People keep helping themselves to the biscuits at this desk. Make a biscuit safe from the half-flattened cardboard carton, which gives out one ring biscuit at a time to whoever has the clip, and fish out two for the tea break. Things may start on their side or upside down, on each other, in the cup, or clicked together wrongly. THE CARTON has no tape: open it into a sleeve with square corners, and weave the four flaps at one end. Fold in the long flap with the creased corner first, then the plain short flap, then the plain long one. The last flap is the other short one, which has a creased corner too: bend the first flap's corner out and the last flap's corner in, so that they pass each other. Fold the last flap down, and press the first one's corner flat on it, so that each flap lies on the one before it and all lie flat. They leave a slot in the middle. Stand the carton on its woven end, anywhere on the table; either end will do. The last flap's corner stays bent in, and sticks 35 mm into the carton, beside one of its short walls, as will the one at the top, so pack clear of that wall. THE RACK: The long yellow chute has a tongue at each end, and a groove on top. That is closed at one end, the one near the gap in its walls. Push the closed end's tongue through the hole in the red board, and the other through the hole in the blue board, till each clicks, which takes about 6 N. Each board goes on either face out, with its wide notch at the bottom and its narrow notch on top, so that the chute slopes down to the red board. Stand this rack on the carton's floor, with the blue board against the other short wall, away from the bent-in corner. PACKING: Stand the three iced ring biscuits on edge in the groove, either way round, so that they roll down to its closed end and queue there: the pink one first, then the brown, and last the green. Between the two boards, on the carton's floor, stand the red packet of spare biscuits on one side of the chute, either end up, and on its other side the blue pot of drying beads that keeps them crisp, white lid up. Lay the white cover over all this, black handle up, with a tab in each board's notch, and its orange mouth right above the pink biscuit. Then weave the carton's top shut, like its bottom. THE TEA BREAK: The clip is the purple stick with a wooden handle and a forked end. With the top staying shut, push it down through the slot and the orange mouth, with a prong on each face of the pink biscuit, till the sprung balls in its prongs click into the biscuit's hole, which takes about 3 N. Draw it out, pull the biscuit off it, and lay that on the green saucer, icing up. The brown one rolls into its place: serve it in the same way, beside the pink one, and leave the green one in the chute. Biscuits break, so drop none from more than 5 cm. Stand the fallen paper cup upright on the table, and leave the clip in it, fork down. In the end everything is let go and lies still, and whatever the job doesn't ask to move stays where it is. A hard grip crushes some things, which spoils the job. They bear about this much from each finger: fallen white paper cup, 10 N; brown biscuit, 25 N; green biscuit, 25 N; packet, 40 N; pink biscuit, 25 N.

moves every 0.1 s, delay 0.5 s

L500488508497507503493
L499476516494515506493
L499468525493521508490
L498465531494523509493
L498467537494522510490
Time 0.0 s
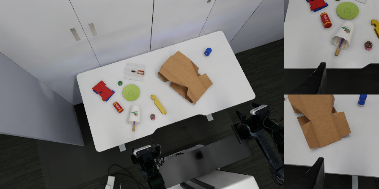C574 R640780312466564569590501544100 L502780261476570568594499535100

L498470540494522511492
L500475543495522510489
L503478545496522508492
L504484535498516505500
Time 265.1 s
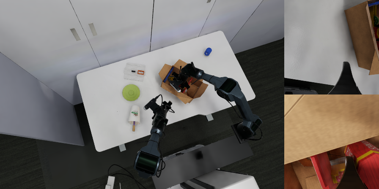C574 R561841363491599491432500573040 L531805320515583554566451556049

R499508497
R499508497
R500510497
R500507497
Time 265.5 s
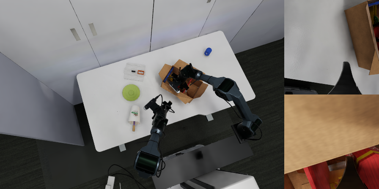C574 R560846363490599492432499573040 L531805320515583554566451556049

R500504497
R500502497
R500502497500500500514
R500502497500500500510
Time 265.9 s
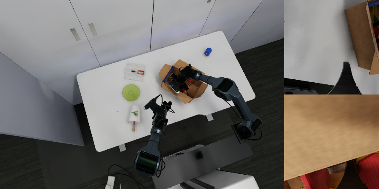C574 R560848363490599492432499574040 L531805320515583554566451556049

R500501497500500500505
R500500498
hold
hold
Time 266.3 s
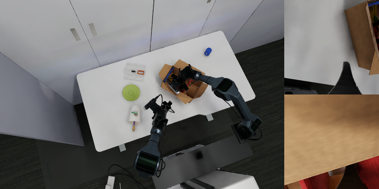C574 R560849363490599492432499573043 L531805320515583554566451556049

hold
hold
hold
hold
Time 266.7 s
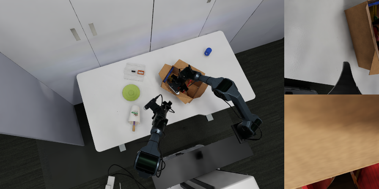C574 R561850362491599492432499573051 L531805320515583554566451556049

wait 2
R502484503500501500500
R505468505499502500500
R509460517500509502500
R514459526499515502500
R518460535499521504515
R519460538499524505515
R520460537499525505508
R520459536498525506500
R522460534498524506500
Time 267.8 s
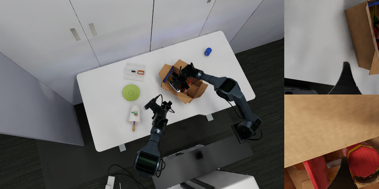C574 R561841365488599494435497576051 L531805320515583554566451556049

R523461533498524507500
R524471533499524507500
R525479534499524507500
R526494535499524508500
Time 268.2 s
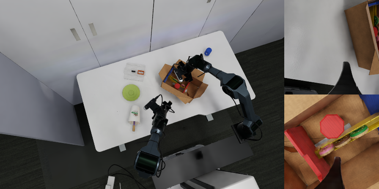C574 R566828378482598498456493590065 L531805320515583554566451556049

R526503536499523508500
R517505526500516506500
R518511525499516506500
R521518526499518506500
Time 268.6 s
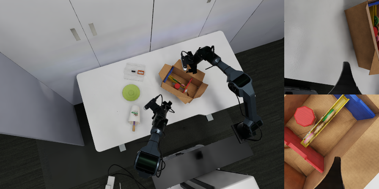C574 R573817389476597504482492598065 L531805320515583554566451556049

R517517521498515505500
R523518524499517505500
R526519525499518505500
R522516522500516505500
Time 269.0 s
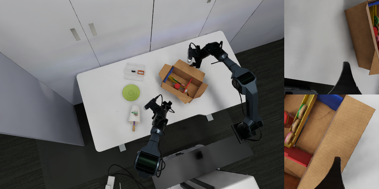C574 R580816399470595510505491599065 L531805320515583554566451556049

R525517523500517505500
R528518524499518505500
R524515520499516505500
R528516521499517505500
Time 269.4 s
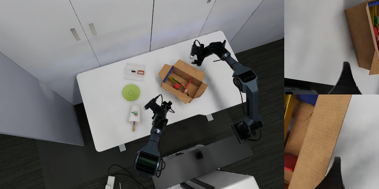C574 R586821406467593515521492597065 L531805320515583554566451556049

R531517522500518505500
R527516519500516504500
R531517519500517504500
R534517520500518505500
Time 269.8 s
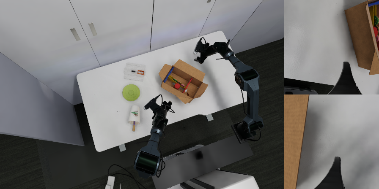C574 R595826414466592522541494591065 L531805320515583554566451556049

R530515517500516504500
R534516517500517504500
R533515516501517504500
R533515515501516504500
